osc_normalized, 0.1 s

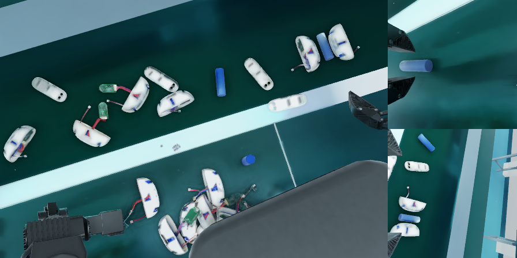R 261 -337 203, 77 21 -60, 26 -97 0, 108. L 173 391 42, 8 41 -91, -98 19 0, 42. Camera 164 52 837, 15 -5 -99, -31 -95 0

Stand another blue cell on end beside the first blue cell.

[0.000, 0.000, 0.000, 0.000, 0.000, 0.000, -1.00, -0.001, -0.002, 0.001, 0.000, 0.000, 0.000, 0.21]
